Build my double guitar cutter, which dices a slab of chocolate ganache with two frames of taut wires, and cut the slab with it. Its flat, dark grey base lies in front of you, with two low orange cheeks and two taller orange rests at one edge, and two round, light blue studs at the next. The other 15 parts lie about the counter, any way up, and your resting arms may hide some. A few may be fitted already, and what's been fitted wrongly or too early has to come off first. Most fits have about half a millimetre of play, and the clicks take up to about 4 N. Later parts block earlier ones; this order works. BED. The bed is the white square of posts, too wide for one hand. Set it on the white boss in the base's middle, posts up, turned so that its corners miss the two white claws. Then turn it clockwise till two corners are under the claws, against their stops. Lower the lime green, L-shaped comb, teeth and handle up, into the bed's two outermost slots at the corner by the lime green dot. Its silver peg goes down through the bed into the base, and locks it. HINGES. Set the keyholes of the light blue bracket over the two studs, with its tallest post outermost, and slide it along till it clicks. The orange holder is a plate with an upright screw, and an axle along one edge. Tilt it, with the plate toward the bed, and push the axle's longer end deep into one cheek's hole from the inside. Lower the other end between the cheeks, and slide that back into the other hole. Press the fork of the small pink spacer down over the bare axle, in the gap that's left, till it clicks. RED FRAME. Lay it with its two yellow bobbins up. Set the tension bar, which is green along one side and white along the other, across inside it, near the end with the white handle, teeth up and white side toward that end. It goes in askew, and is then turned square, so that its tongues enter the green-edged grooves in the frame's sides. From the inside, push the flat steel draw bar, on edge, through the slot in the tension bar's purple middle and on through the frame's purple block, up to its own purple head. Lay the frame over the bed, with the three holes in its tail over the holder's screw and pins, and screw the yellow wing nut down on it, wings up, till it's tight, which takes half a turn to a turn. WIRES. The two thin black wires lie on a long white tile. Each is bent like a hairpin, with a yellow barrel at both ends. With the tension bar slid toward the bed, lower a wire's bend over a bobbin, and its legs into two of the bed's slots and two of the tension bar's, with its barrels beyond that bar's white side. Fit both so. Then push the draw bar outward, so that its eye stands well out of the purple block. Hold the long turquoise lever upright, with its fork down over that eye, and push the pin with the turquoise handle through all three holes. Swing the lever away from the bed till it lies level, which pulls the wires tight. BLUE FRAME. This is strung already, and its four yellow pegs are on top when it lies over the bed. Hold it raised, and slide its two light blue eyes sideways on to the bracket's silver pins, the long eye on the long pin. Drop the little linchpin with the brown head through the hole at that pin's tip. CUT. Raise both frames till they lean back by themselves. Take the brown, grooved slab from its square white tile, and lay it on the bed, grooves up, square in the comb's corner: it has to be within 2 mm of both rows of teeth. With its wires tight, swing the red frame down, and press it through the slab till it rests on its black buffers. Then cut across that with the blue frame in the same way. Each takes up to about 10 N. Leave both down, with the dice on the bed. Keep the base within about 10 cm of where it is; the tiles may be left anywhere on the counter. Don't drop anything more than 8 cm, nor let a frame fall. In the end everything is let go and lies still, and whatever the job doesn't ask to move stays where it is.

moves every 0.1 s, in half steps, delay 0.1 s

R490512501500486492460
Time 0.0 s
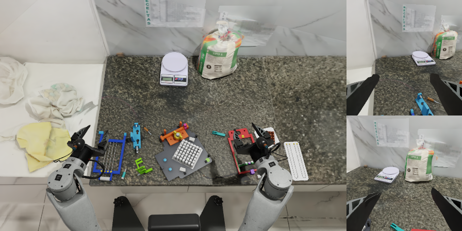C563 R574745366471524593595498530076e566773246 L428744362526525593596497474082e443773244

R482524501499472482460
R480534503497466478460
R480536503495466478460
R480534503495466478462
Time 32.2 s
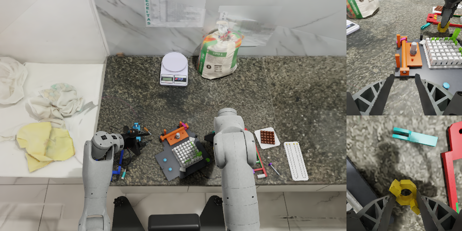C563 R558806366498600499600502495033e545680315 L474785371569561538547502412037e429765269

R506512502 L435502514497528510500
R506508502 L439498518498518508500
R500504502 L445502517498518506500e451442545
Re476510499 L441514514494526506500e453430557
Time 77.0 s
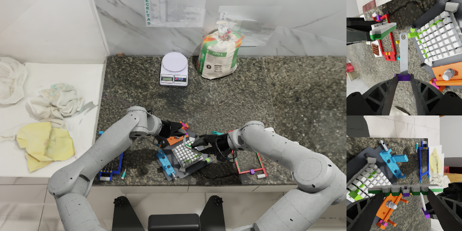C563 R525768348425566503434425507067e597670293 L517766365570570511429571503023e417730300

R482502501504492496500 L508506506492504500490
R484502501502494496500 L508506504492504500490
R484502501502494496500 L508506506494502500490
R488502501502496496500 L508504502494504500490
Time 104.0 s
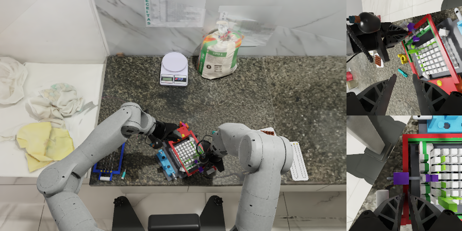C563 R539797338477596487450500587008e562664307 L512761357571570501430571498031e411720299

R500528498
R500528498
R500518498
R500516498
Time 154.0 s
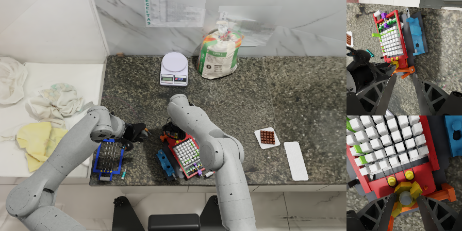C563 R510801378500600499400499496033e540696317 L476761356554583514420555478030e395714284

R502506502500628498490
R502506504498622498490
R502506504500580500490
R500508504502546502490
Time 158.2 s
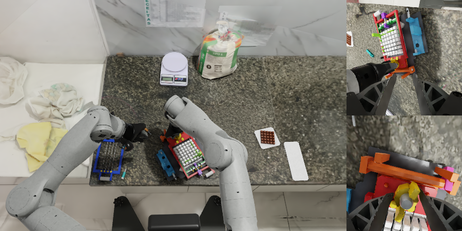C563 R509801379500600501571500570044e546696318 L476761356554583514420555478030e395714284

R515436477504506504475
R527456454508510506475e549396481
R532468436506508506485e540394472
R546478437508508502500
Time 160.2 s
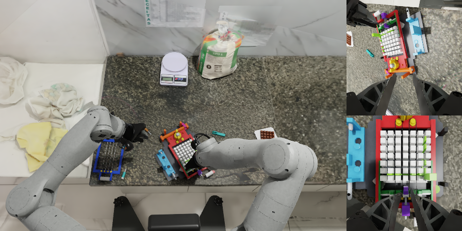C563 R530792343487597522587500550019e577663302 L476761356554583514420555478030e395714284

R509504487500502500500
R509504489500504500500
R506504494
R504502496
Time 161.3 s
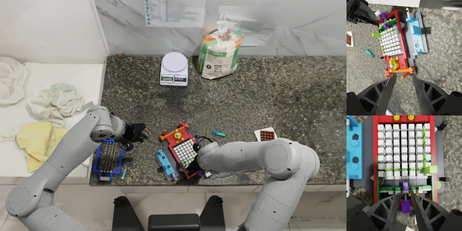C563 R531796342487596523587500549019e577665303 L476761356554583514420555478030e395714284

R498528504
R500522506
R498520506
R498520506
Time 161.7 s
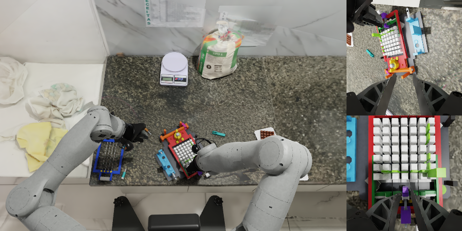C563 R530801343487596523587500549019e576669306 L476761356554583514420555478030e395714284

R498514504
R498506504500500500488
R498502502500500500488
R498500502500498500494
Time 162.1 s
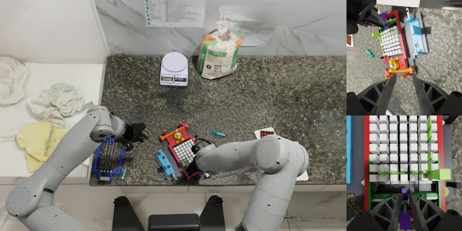C563 R530802343487597523587500549009e575671307 L476761356554583514420555478030e395714284

hold
hold
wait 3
R502500496
R504500492
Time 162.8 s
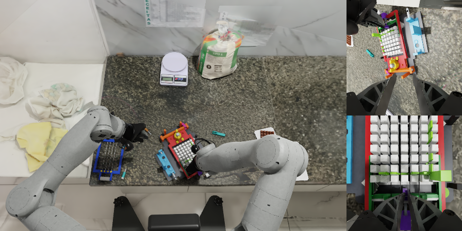C563 R530802343487597523587500550009e575671307 L476761356554583514420555478030e395714284

R505500490
R505500490
R507500488
R505500490
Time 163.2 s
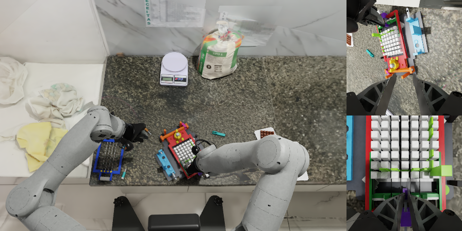C563 R531802342487596523587500550009e576671307 L476761356554583514420555478030e395714284

R504500494
R504500496
R504500496
R502500496
R502502496
R502502496
R502502496
R502502496
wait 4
R502502498498500500508 L510502501514506495506
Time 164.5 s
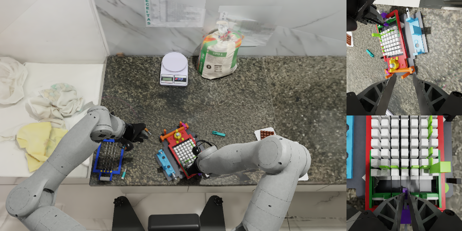C563 R531802341487596523587500550009e576670306 L476761356554583514420555478030e394715283

R502502498498500500508 L520502503528514492506
R504470500502502500505 L522506497529516490494
R508438500 L522506497527516490491
R506450504 L512508495516510495494
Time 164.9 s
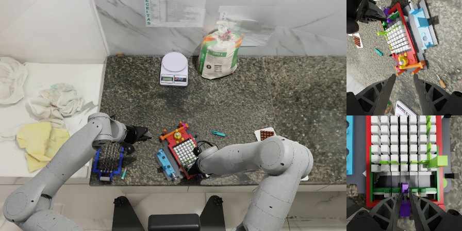C563 R533797339488597522587499549015e578667304 L481761358561575525422563500028e392717280

R514458525506510502540 L510506495514508495500
R524454539508520502540 L514502499520510493500
R527448548510522501540 L514506497520510493500
R531460556512524503531 L516508497520510493500
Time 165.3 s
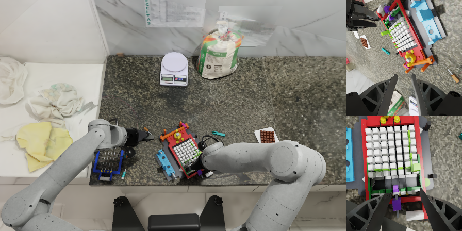C563 R537789345490596527592498539059e581662299 L483761358566569530426565513027e391719276

R538472566514530503519 L518506499524512493500
R531482554510524501507 L514506497518510495500
R529488554510522501500 L514506497518510495500
R538492562512528501500 L518502499524512493500
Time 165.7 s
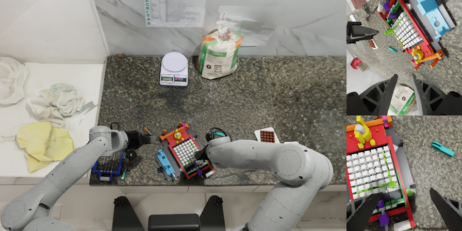C563 R544785355495593536598497522078e584662297 L487761358571561535430565529027e390721273

R531496550508524502500 L514506497518510493500
R529500552508524502500 L514508497518510493500
R536502562512528501500 L516504501524512493500
R527500552510522501500 L512508497518510495500
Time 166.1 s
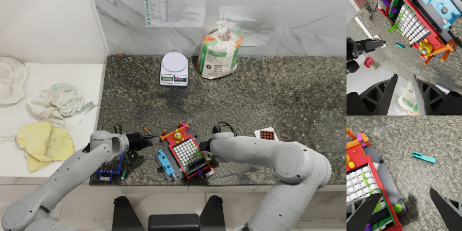C563 R552786365502591542600497502078e584665299 L491761358578551537437563546027e390723272

R525514547508520502500 L512508497516508495500
R527528554510524503500 L516506499520510493500
R529532550510522501500e511552523 L516508497518510493500
R523542545508518502500e511558523 L516508497516510495500
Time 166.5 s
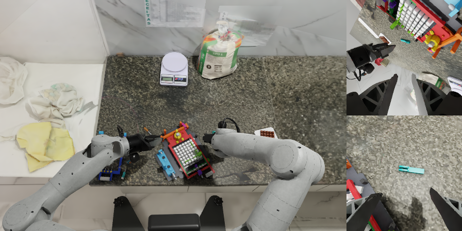C563 R558792375509588546599498485078e584673304 L494762358583541538444557560027e391725271

R516552539508516504500 L516506499518510495500
R516552533506516502500 L516506499516510493500
R510538525504510502500 L512508497512508495500
R503514518e512530503 L516506499518510495500
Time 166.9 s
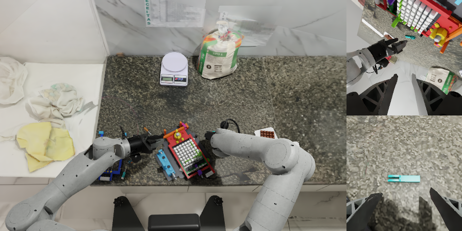C563 R562801379512587548597499476078e585681307 L496763358586534537449552568027e392727272

R499500512e518520497 L524504499527514490500
R494496508 L528508498529516490500
R494496508 L528512496527518490500
R498494508 L524508499525516490500
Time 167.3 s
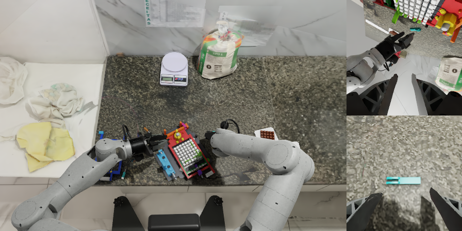C563 R562802380512587548597500476078e586684308 L501762358592520533461539584027e394731274

R498494508 L520508501522512493500
R498496506e512510497 L518506499518510493500
R498498504e514512495 L512504497510506495500
L510506497508506498500
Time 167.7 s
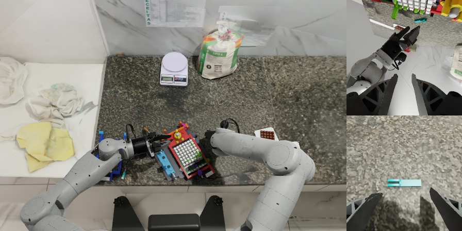C563 R561801381512586549597500476078e587685307 L504763358595512529469529590027e398734276

L512504499514508495500
L516504501516508495500
L516504499514508495500
L510502497508506498500
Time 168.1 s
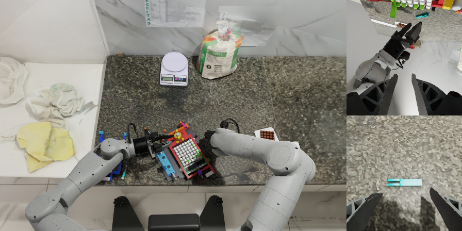C563 R561801381512586549597500476078e588685307 L506764358597506525475520595027e400736278

L504502500
Le504510496
Le504510496
hold
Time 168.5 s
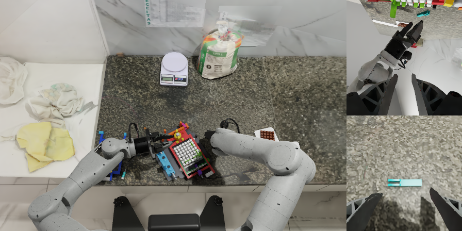C563 R561801381512586549597500476078e588686307 L506764358597506524475519595027e401737279

hold
hold
hold
R503524514
R506548528500502498500
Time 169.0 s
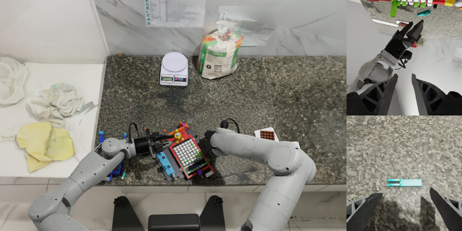C563 R562804383513586549597500475078e586688308 L506764358597506524476519595027e401738278

R506548526
R501538520
R501520510500500500476
R498508502500500500476
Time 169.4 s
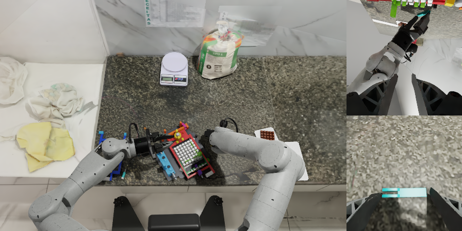C563 R563810386514586549597499475068e584693311 L506764358597506524476519595027e401738278

R496500500500500502486
R496500500500500502490
R498500500500500500490
R498500500500500500490
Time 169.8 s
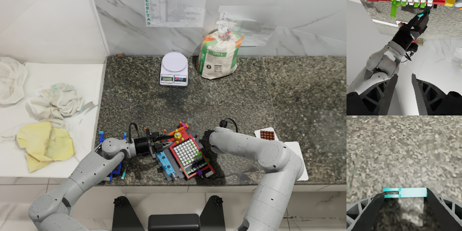C563 R562810386513586549597500475065e585691310 L506764358597506524476519595027e401738278

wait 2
R496474498500498502490
R492448496500498504490
R469434484497492516490
R446438471494486528490e554468459
R436440468494486532490e557478456
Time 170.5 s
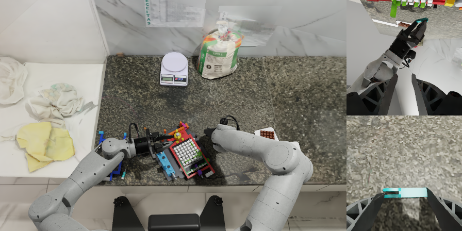C563 R557800383501589546598509480065e590687306 L506764358597506524476519595027e401738278

R434442468494486534490
R432442466494484534490
R436442466494486532490
R434442466494484532490
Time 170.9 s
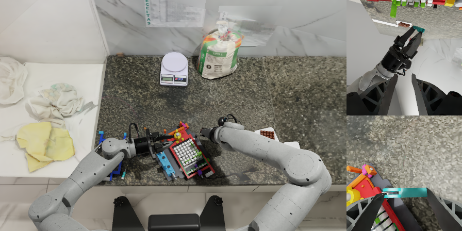C563 R543789375475588541594532489065e599684298 L506764358597506524476519595027e401738278

R434442468494484532490
R436442468494486532490
R436442466494486532490
R438442466492484533490
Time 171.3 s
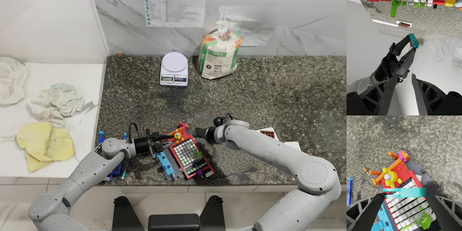C563 R530777368451581532585553497065e604683293 L506764358597506524476519595027e401738278

R436444466492484533490
R438444470494486532490
R438444468494486532490
R465468478495492518490
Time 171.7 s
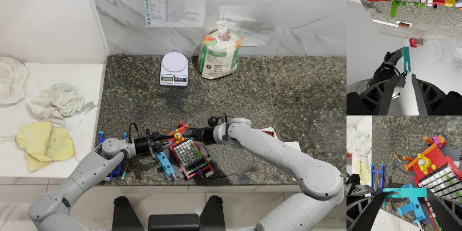C563 R517766362430568522570571503065e606684291 L506764358597506524476519595027e401738278

R490492493498498506490
hold
hold
hold
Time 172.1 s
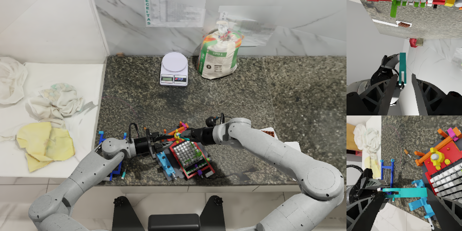C563 R515765361428566521568573503065e606684291 L507764358597506524475519595027e403739280

hold
L530502506
L559506512502498500500
L561502510
L547502509
L522500507500500500478
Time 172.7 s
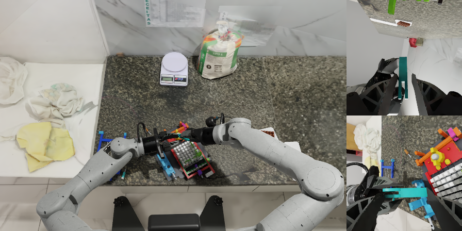C563 R515765361428566520568573503065e606684291 L516765360597506525475518595027e406741282

L508498502500500500478
L500500502500498500489
L500500500500500500493
L500500500500500500493
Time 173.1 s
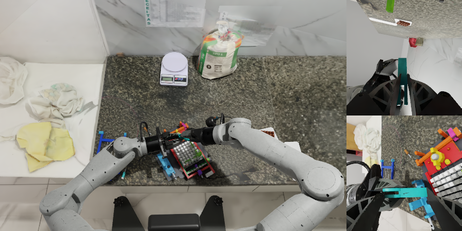C563 R515765361428566521568573503065e606685291 L517765361597505525475519595013e407741283

L500500500500500500493
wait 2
R500500500500500500514
R500500500500500500514
R500500500500500500510
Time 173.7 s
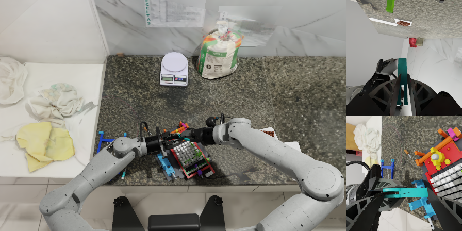C563 R515765361428566521568573503076e606685291 L517765361597505525475519595013e407741283

hold
hold
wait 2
R520482495502498500500 L498500500492494496490
R533468490504496500500 L498500500484492493490
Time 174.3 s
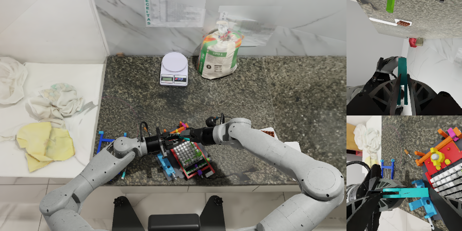C563 R516763360428566520568573504077e607684289 L518764361596505526473521594013e407742283

R540466492 L498502498484492493490
R532474492 L498502500488492495490
R520486497 L498502498492496496490
R512494499514488497460 L496502498484492493490
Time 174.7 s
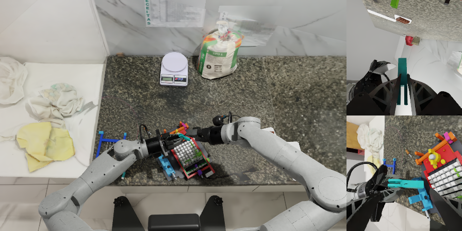C563 R522758359427566521568573505077e611684284 L518764361595503530470531590013e406743280

R512496497526476496460 L496502500473486488490
R508496500528474498463 L496504496467484486490
R506500506528476498482 L496504496467484486490
R504502506528474498493 L496502496467484486490
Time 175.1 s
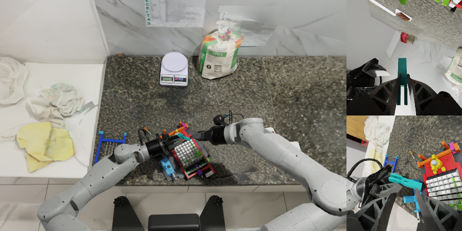C563 R523757358425563520566568533029e612686283 L517764361591502540465552578013e405744277

R504500506528474498500 L498504496467484486490
R504500506528476498500 L498502496469484486490
R504502506530476498500 L496502496469486484490
R504502506530476498500 L496502496467486484490
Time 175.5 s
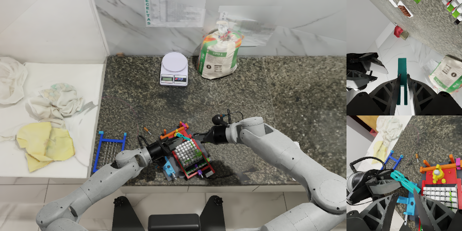C563 R523757359422560518558557559028e612688284 L517764361586502550464572559013e404746273

R504502506528476498500 L496504498467484486490
R504502506528474498500 L498502496469484486490
R504504506528474498500 L498502496469484486490
R506504506528476498500 L498502496467484486490
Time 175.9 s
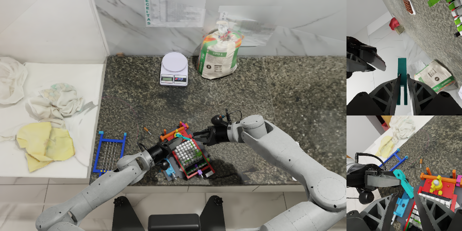C563 R524757360419557515544542579028e612688285 L516765361580507559466587536013e405749269

R506504504528476496500 L500500498469484484490
R504506504528474496500 L502498498469484484490e511520481
R504504504528474498500 L502500496469484484490
R506506506528476498500 L502496496469484484490
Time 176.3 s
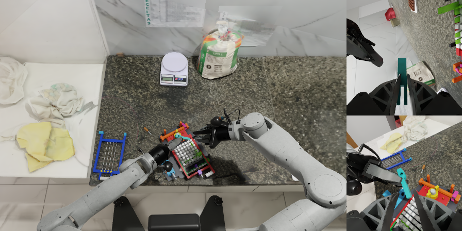C563 R524757360417555511528523593028e610689287 L515765361573513567473596510013e406751267

R506506506530476496500 L500500496467484484490
R504504504530474496500 L500496496469484484490
R504502504528474498500 L502498496469484484490
R504502506528474498500 L502496498469486484490
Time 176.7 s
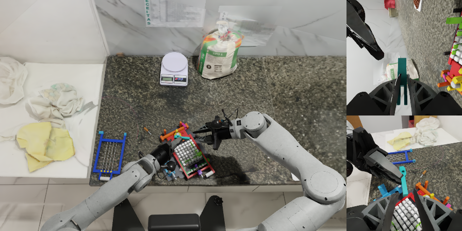C563 R524758360416554507509501600028e609689289 L514765361567522571484597484013e408754265

R504504508530474496500 L502496498469486484490
R502502508530476496500 L500496500469484484490
R502502506528476498500 L502496498469484484490
R504502504528474498500 L502496498471484484490
